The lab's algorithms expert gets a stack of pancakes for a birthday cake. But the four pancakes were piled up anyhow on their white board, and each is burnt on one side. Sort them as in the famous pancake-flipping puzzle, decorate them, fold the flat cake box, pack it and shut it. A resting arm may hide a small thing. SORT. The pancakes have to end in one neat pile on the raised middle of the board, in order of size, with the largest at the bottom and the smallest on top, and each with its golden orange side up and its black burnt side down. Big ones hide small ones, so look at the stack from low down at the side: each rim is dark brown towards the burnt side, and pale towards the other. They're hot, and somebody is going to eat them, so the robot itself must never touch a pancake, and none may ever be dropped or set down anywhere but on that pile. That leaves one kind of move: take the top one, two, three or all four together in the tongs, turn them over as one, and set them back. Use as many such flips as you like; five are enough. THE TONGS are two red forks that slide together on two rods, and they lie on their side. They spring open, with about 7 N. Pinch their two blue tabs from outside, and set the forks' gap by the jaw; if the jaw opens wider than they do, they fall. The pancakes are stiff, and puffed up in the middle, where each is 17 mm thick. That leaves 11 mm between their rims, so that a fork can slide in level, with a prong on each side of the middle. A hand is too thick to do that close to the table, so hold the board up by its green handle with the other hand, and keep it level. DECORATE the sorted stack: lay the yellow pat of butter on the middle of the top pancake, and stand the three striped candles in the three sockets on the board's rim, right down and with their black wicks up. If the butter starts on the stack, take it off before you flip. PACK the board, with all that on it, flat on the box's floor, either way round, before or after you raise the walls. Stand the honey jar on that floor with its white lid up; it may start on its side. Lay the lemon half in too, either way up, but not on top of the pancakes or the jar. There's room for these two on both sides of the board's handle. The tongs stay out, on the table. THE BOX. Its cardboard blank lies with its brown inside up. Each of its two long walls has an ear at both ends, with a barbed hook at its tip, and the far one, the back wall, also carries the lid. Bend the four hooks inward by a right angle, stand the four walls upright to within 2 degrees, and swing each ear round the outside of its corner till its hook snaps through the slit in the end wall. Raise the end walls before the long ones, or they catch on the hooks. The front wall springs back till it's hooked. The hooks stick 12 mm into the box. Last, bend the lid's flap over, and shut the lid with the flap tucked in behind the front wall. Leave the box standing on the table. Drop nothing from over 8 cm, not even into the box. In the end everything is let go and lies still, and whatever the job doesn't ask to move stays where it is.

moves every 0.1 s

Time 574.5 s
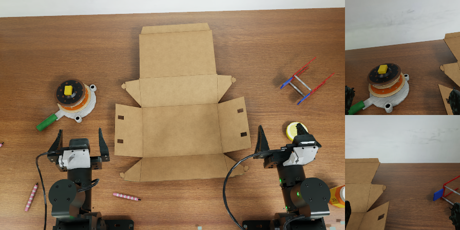C569 R560672301494501600600506506094 L432676303487504599596524511094

L497496506497500499500
L493492513494500498500
L491492519489501497500
L491488522488502497500
L492491525485503496460
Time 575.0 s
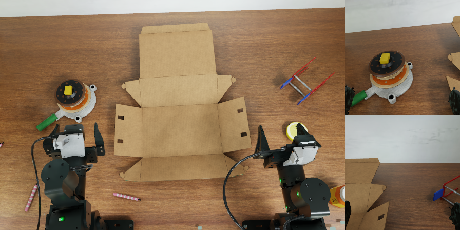C569 R560672301494501600600506506094 L428679309485523596597523510084

L491494527483503496460
L490495530482503496472
L488496531481503496490
L486495533482503496495
L485493534482503496500
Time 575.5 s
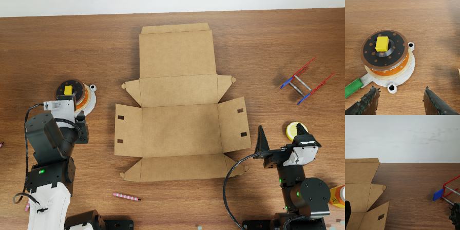C569 R560672301494501600600506506094 L422682319489558581599515503045

L485494534482502497500
L484491535483502497500
L482493535483502497500
L481495536482501497500
L482498534483501498500
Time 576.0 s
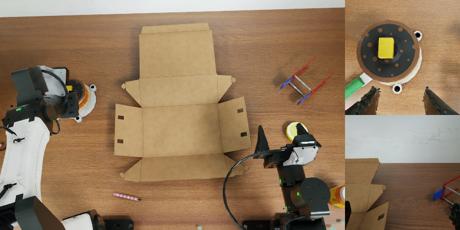C569 R560672301494501600600506506094 L416684331495583555600507499045

L482499530486501499500
L483499524489500500500
L484498520492500501500
L486496518494501501500
L487496515495501501500
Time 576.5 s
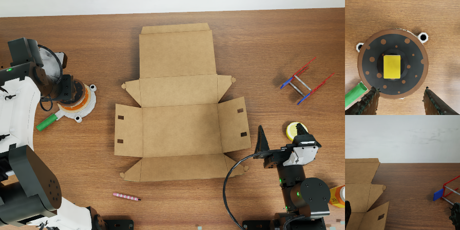C569 R560672301494501600600506506094 L413685339499592539600502497045

L488497514496501501500
L489498513496500501500
L490498510497500502500
L491497508
L492496506
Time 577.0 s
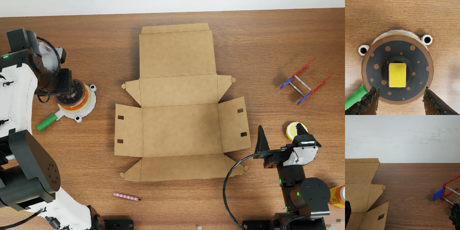C569 R560672301494501600600506506094 L411685342500594533600501497045

L496493504502501502500
L499492503503501501500
L499493503
L499493502
L498493502
L498493502
L498493502
L498493502
L498494502
L498494502
L498494502
L498494502
L498494502
L498494502
L499494502
L499494501
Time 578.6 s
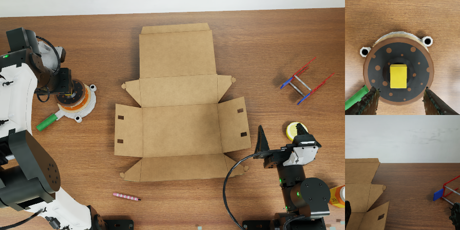C569 R560672301494501600600506506094 L411685342499594534600502497045

L499495501
L499496501
L499497501
L499497501
L499497501
L499497501
L499497501
L499498501
L499498501
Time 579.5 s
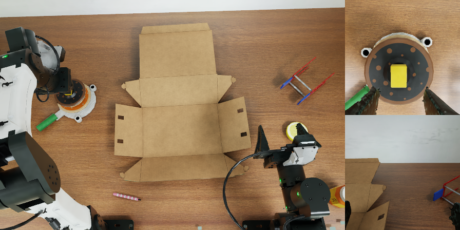C569 R560672301494501600600506506094 L411684342499594535600502496045

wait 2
L498506503
L497511506
L497516505499499500500
L498518501497498499500
L499523498495498498500
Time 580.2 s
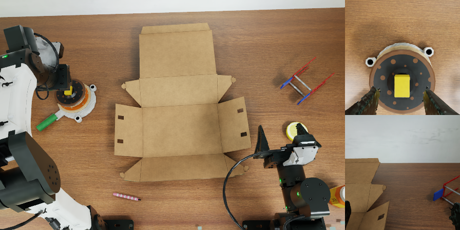C569 R560672301494501600600506506094 L410683345497592540600504497045

L500527497494498498500
L500530497494498498500
L500530495493498497500
L501531494493498497500
L501531494493498497500
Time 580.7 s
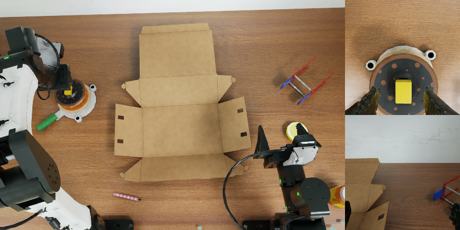C569 R560672301494501600600506506094 L409685346497591541600505497045

L501532493493498497500
L501530493493498497500
L501527493493498497500
L502525493493499497500
L501524494493499497500
L501524494493498497500
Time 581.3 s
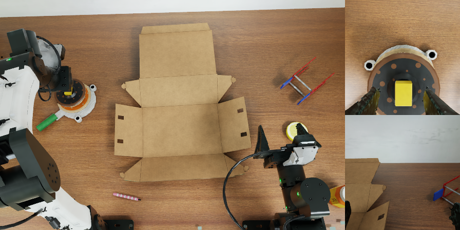C569 R560672301494501600600506506094 L409687346497591541600505497045

L501524494493498497500
L501523494494498498500
L501523494494498498500
L501523494493499497500
L502522493493499497500
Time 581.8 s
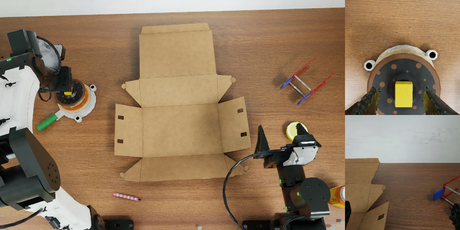C569 R560672301494501600600506506094 L409687346497591541600505497045

L502522494494499497500
L501522494494498497500
L501522493493499498500
L501522493493498498500
L501522494494498498500
L502522494494499497500
L502522493493499497500
L502522493493499497500
L502522494494499497500
L501522494494498498500
L501522493493498498500
L500500500500500500500
hold
hold
hold
hold
L500500500
hold
hold
hold
hold
hold
hold
L500504499499500500500
L500508498498499499500
L501511497497499499500
L501511496497499499500
L501514496496499498500
L501517495495499498500
L502519494494499498500
L502522493493498497500
L502522493494498497500
L502522493494499497500
L502522493494499497500
L501522493494498498500
L502522493493498498500
L502522493493498498500
L502521493494499497500
L502521493494499497500
L502521493494499497500
L502521493494499498500
L502521493494498498500
L502521493494498498500
L502521493494499497500
L503521493494499497500
L500500500500500500500
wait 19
L500500500
hold
hold
hold
hold
hold
hold
L502510497497500499500
L503518494494499498500
L503523492492499497500
L503523492493499497500
L504523493493499496500
L504522492493498496500
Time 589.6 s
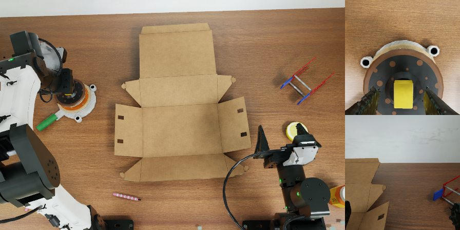C569 R560672301494501600600506506094 L409690345498593537600503497045

L504521492493498496500
L503518493494498497500
L503514494496499498500
L501505498499499499500
L499497500501499500500
L499497500
L499498500
L499498500
L499498500
L499498500
L500498500
L500498500
L500498500
L500498500
L500498500
L500498500
L500498500
L500498500
hold
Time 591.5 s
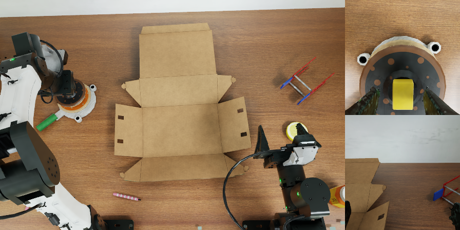C569 R560672301494501600600506506094 L409692344499594534600502497045

hold
hold
hold
hold
hold
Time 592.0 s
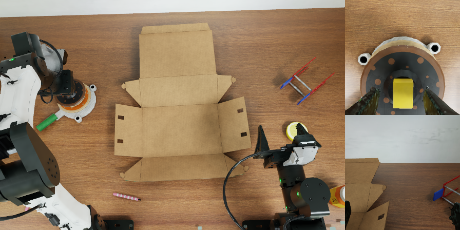C569 R560672301494501600600506506094 L409691344499594535600502498045

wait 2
L501503500
L501506499
L501506499
L502506497
L502506497
L501505497
L502506497
L502505497
L502505497
L502506497
L502505497
L502505497
L502505497
L502505497
L502506497
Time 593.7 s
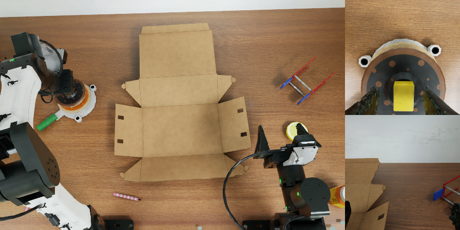C569 R560672301494501600600506506094 L409692345498593536600503498045

L501505497
L501504498
L501503499
L501503499
L501502499
L501502499
L501502499
L501502499
L501502499
L501502499
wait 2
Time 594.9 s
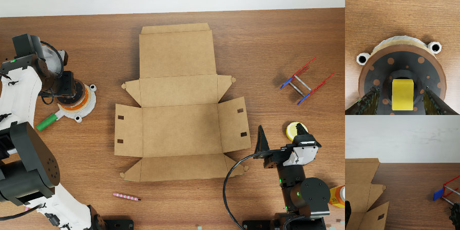C569 R560672301494501600600506506094 L409692344499594535600502498045

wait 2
L500500501500500500495
L500500501500500500495
L500500501500500500494
L500500501500500500494
L500500501500500500494
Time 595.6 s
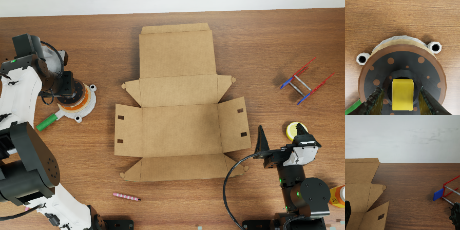C569 R560672301494501600600506506094 L409692344499594535600502498035

L500500501500500500494
L500500501500500500494
L500500500500500500494
L500500501500500500494
L500500501500500500494
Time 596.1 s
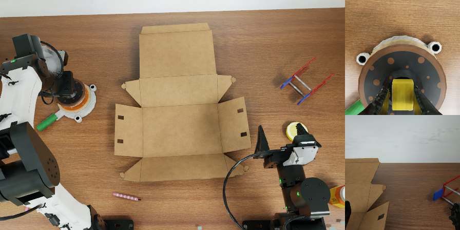C569 R560672301494501600600506506094 L409692344499594535600502498024

L500500501500500501494
L500500500500500501494
L500500500500500500494
L500500500500500500494
L500500500500500500495
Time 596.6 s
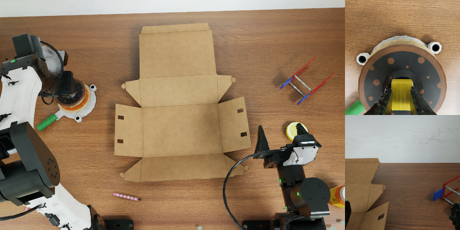C569 R560672301494501600600506506094 L409692344499594535600502498019

L500500501500500500495
L501500501500500500507
hold
hold
hold
L499483503502501501500
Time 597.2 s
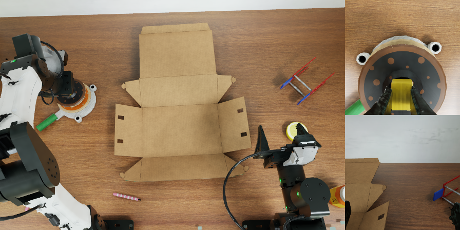C569 R560672301494501600600506506094 L410692344499594535600502498019

L499466505504501502500
L498457506504501502500
L498453507505501502500
L490473494503498501500
L481492482502495500500
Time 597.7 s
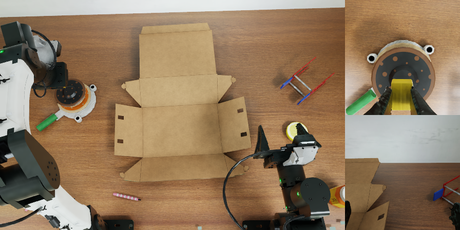C569 R560672301494501600600506506094 L408681344497593537600503500019

L482502480500495499500
L479507475499494499500
L478507473499493499500
L476507468500492499500
L475507467501492500500
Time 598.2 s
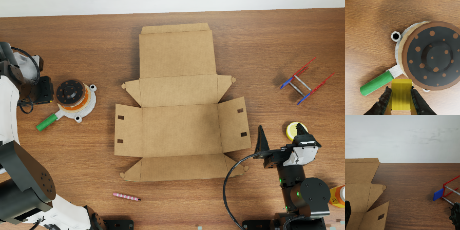C569 R560672301494501600600506506094 L398684333493593535599502513019

L478509465501493500500
L480511464500493499500
L483513463500493499500
L485515463500494499500
L488516463500494499500
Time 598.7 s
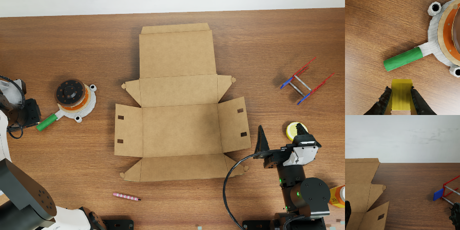C569 R560672301494501600600506506094 L390689317487593534596503528019

L490517464500494499500
L493519464500494499500
L494520463501494498500
L496522463501494498500
L498523464501494498500
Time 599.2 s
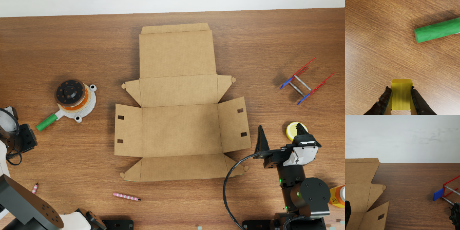C569 R560672301494501600600506506094 L385697301482593532591503541019

L501522469500495498500
L503521474500497498500
L504520480501498499500
L504514487
L506514493500501497500
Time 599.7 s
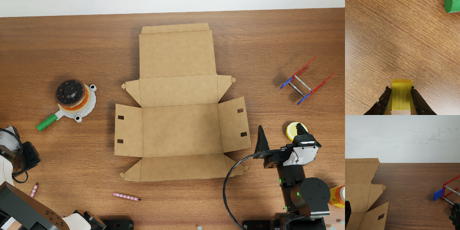C569 R560672301494501600600506506094 L385705292480593530588503548019

L505515497500502497500
L506517497499502496500
L507516497499502495500
L506517497499503495500
L506517498499503496500
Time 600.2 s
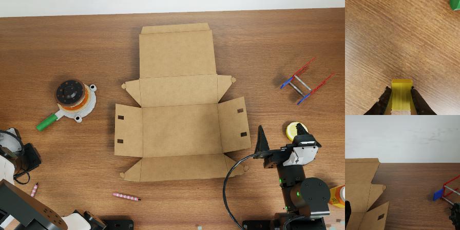C569 R560672301494501600600506506094 L385708292480593530587503549019

L506518498499503496500
L507517497499502496500
L507514498499502496500
L507511498499502496500
L505506499499502497500
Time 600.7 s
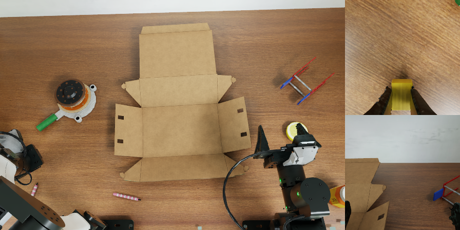C569 R560672301494501600600506506094 L385710291480593530587503548019

L504503500500502499500
L504503500
L505503499
L504503499
L504503499
L504503500
L504503500
L504503499
L504503499
L504503500
L504503500
L504503499
L504503499
L504503499
R504506507498505501500 L502502500
R508512515496511501500 L500500500500500500500
R512510520494515502500 L500500500500500500518
R517507520494519503500 L500500500500500500518
R520504519496520503500 L496486502500500501510
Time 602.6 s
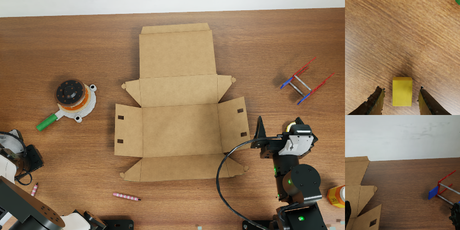C569 R560675308505505600600506495094 L386710291480593530587503548036

R520501519498521503500 L491472505501500502500
R516498512499516503500 L490472506502500503500
R516500513498516503500 L488468507503500504500
R515499516500516503500 L495470502
R516504522498519503500 L493479508504507500508
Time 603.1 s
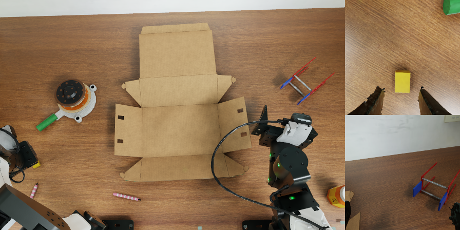C569 R564678315524512596597506475094 L385701292480593530588503548038

R517510522496520503500 L491489514508513500508
R519511524496523503500 L495496517510520499500
R520511526497525503500 L498499520511525498500
R521514527498526503500 L501498522511527497500
R523516526498527503500 L502498522512527497500
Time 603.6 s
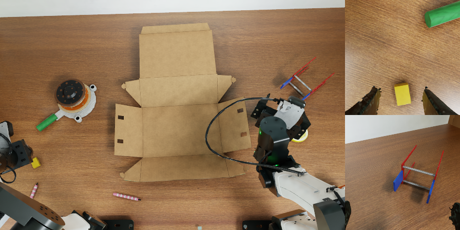C569 R569688327549524584586501450094 L382700296489590542596497529043

R518508517500521503500 L502497518510521498500
R519509516500521502500 L502497517510521498500
R520514518499523502500 L501496519511522498500
R518514515499520501500 L501497516510519498500
R519513515501520501500 L502498517511520498500
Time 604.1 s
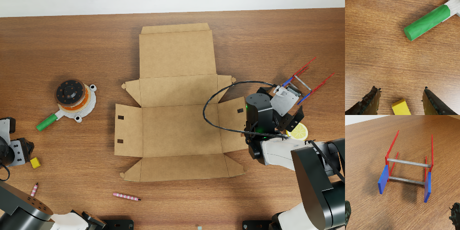C569 R572697335566531568573497431094 L381701301502585552600494506043

R520515516501522501500 L502497518512522497500
R516511513501517501500 L501498520513525497500
R511501506505511500500 L502498521514526498500
R505492502506506500500 L502497521515527498500
R501491501505503500500 L501496521516527498500
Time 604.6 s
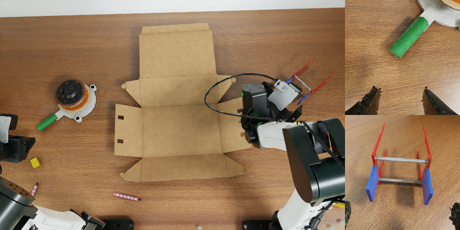C569 R575701339574533558563496423094 L381702307521578559597491478044

R501492501504502500500 L502496523517527499500
R501492501504502500500 L504496524517528499500
R501493501504502500500 L504496524517527499500
R501493501503502500500 L503497524518527499500
R502493501503502500500 L503498523518527499500
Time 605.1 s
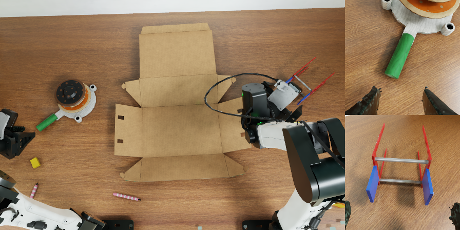C569 R575701339574533559563497422094 L380702314543569559585491449044

R502493501503502500500 L504498523518526500500
R501493501503502500500 L503499519516519501500
R501493501503502500500 L503499518515517500500
R501493501503502499500 L504499516513516498500
R501493501503502499500 L504501517512516498500
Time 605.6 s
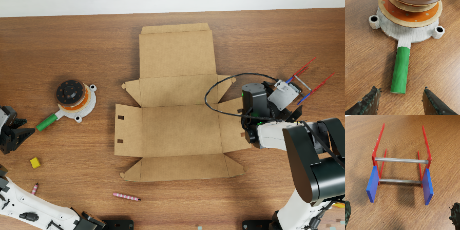C569 R575701339574533559563497422094 L379702319557561556571498430044

R502493501503502499500 L504501513510511499500
R502493501503502499500 L503500511509507500500
R502493501502502499500 L505498507506504500500
R502493500 L507496504503503500500
R502493500502502499500 L508495503
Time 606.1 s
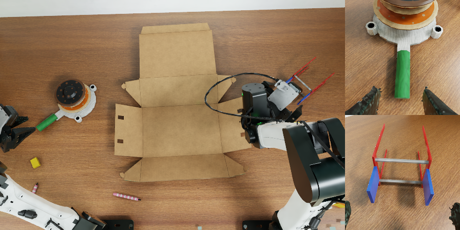C569 R575701339574533559563497422094 L379703320559559555566503425044

R502493501502502499500 L508495503
R502493501502502499500 L507495502
R502493501502502499500 L507495502
R501493501 L507495503
R501493501 L506495503
R502493501 L506495503
R502493501 L506495503
R501494501 L506495503
R501493501 L506495503
R501494501 L506495503
R502494501 L505495502
R502493501 L504495501
R501494501 L502495501
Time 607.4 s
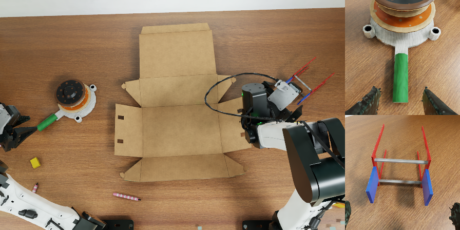C569 R575701339574533558563497422094 L381702321560559554565504424044

R501494501 L502496501
R501494501 L502496501
R502494501 L502496502
R502493501 L502497501
R501494501 L502496501
R501493501 L502496501
R501494501 L502496502
R501494501 L502496502
R502494501 L502497501
R502494501 L501497501
R508500507 L506505507
R514506512 L511514512
R517513516 L514519515
R516517515 L514517514499498497500
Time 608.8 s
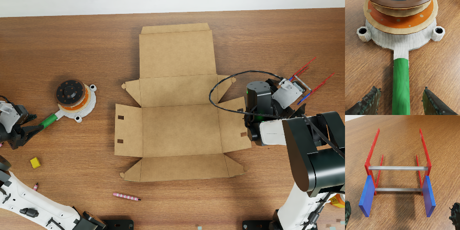C569 R579703342576531557560500420094 L384707324560560553563507422044

R511514514 L511515511499497496500
R509510513 L510513508498497495500
R507508512 L508511507498497495500
R506507511 L507510507499497495500
R503505509 L506509505499497495500
